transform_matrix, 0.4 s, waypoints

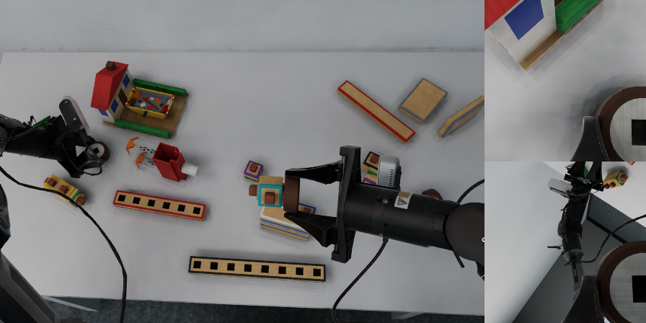R 202 -43 302, 35 85 -40, -81 5 -59, 51. L 404 369 22, 24 -44 -86, -87 -50 1, 51. Camera 1 -6 849, 41 6 -91, 1 -100 -6
right matrix: 0.475 -0.808 0.348 0.202 -0.528 0.055 0.848 -0.043 -0.704 -0.586 -0.401 0.302; gripper: 0.051
left matrix: 0.435 -0.867 0.245 0.404 -0.747 -0.499 -0.440 0.369 0.504 0.009 -0.864 0.022; gripper: 0.051

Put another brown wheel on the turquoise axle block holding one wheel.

right matrix: 0.478 -0.809 0.342 0.202 -0.522 0.052 0.852 -0.043 -0.707 -0.586 -0.397 0.302; gripper: 0.009
left matrix: 0.439 -0.866 0.240 0.403 -0.752 -0.500 -0.428 0.367 0.491 0.007 -0.871 0.018; gripper: 0.009
